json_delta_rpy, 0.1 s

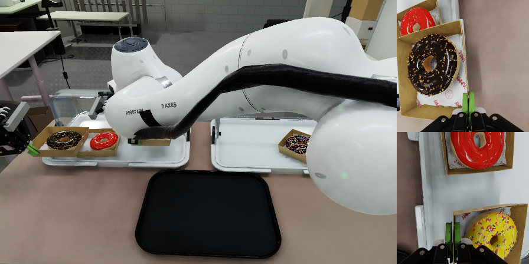R 531 190 85, 29 17 -94, 96 -1 29, 3. L 460 472 93, 26 -38 -89, -96 1 -29, 3. Camera -83 -5 546, 82 1 -57, 2 -100 1

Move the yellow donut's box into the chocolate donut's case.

{"right": {"position": {"x": 2.9, "y": 1.2, "z": -4.8}, "grip": 0.00}, "left": {"grip": 0.00}}
